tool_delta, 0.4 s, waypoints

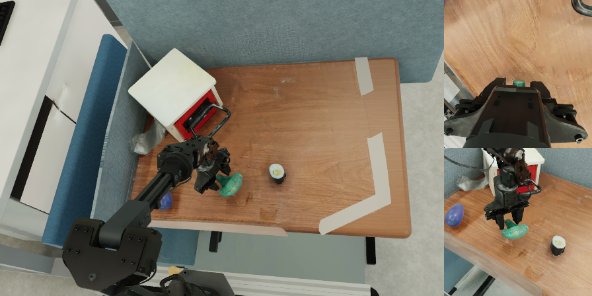R -192 719 286, -1 100 -1, 57 1 82, 28. Camera 765, -23 87 43, 97 25 0

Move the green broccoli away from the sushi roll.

R502496501500500515475
